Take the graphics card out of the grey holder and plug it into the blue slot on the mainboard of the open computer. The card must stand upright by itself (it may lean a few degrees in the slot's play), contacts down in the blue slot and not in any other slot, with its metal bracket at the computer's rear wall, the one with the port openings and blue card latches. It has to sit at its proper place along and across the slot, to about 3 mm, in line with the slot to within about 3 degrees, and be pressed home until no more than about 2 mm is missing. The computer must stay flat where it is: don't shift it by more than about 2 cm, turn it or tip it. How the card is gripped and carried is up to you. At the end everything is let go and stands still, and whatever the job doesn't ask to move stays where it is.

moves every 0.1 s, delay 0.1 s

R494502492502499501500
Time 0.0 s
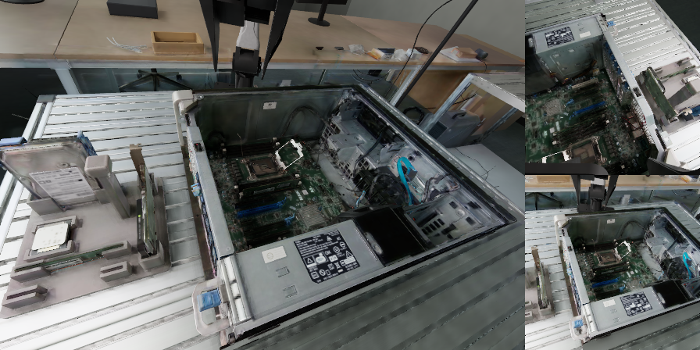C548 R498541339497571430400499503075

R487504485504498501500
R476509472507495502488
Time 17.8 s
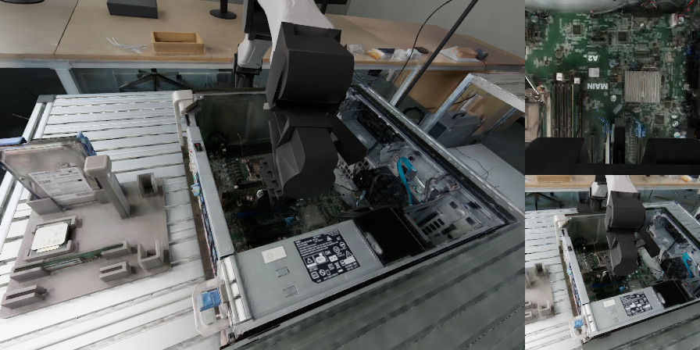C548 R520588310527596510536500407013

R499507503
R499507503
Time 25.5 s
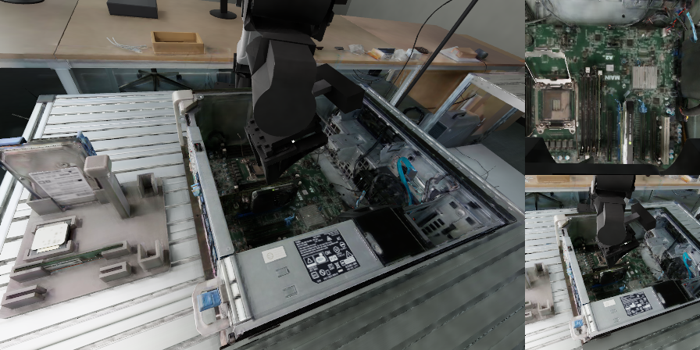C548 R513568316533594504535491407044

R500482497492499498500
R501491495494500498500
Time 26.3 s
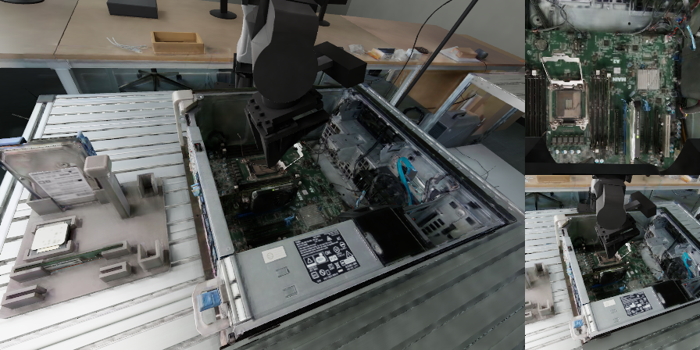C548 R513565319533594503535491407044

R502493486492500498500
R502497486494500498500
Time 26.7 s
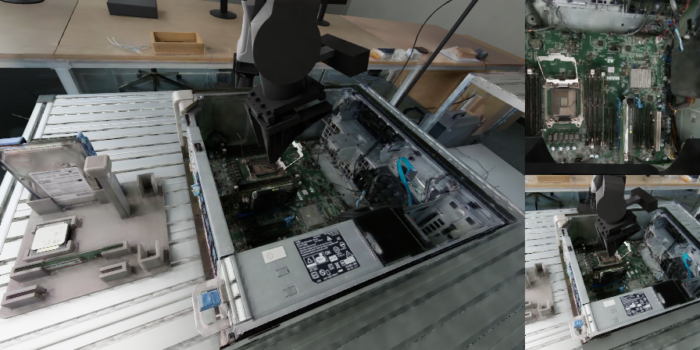C548 R513563317535594498535485408044

R502501495
R501502499
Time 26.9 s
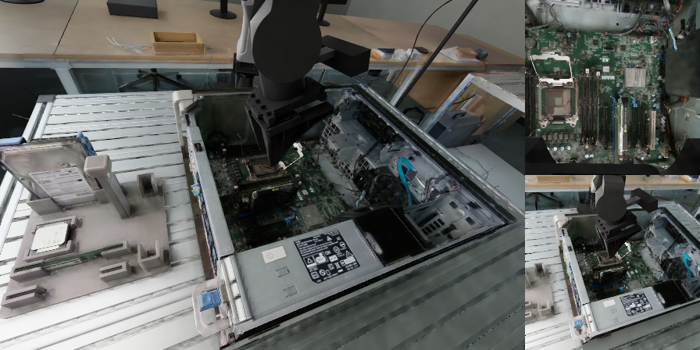C548 R513563315535593496535483408044

R500502501
R500502503
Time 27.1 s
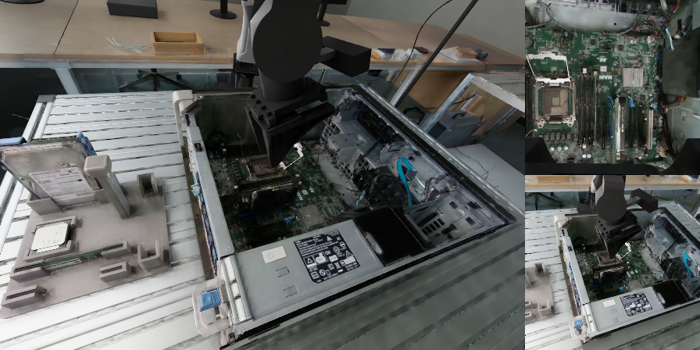C548 R513563315535593495535482408044

R500502503
R500502503
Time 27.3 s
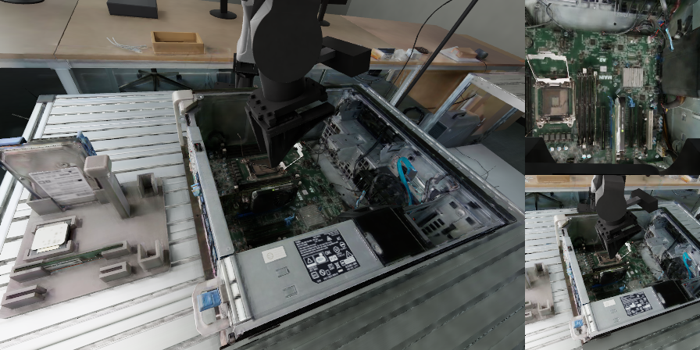C548 R513563315535593496535483408044

hold
hold
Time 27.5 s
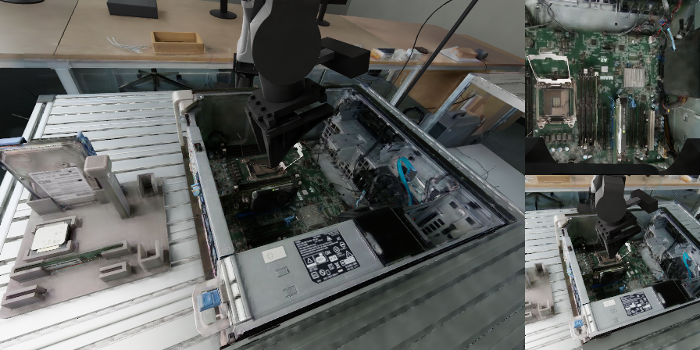C548 R513563315535593496535483408044

hold
hold
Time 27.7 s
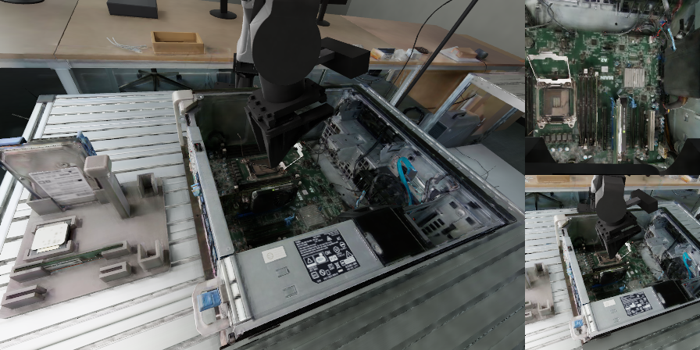C548 R513563315535593496535483408044

hold
hold
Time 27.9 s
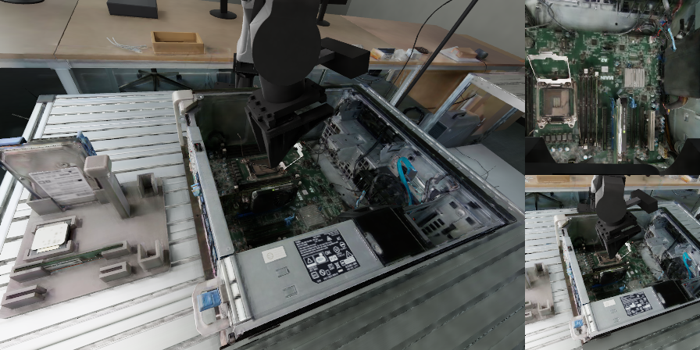C548 R513563315535593496535483408044

hold
hold
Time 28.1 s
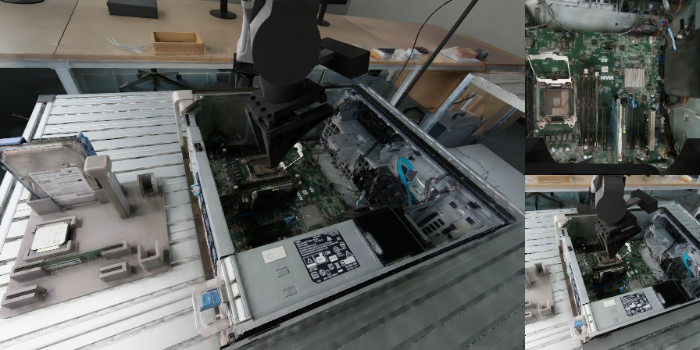C548 R513563315535593496535483408044

hold
hold
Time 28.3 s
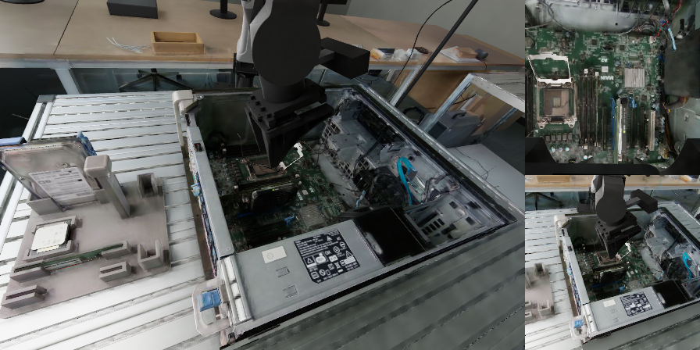C548 R513563315535593496535483408044

hold
hold
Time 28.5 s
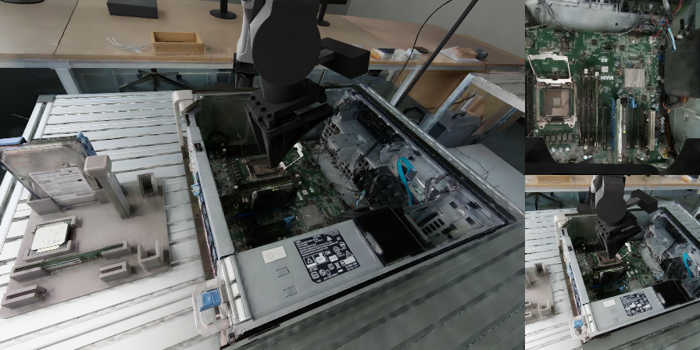C548 R513563315535593496535483408044

hold
hold
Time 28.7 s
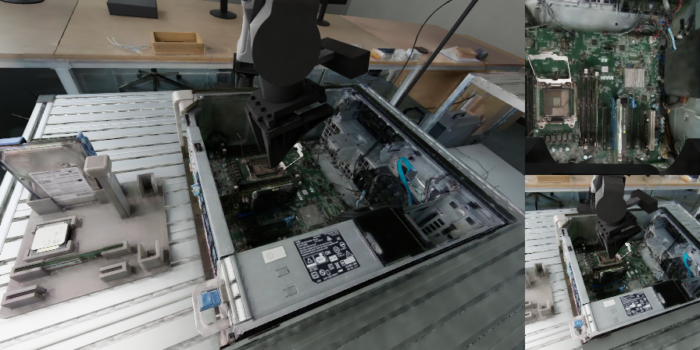C548 R513563315535593496535483408044

done
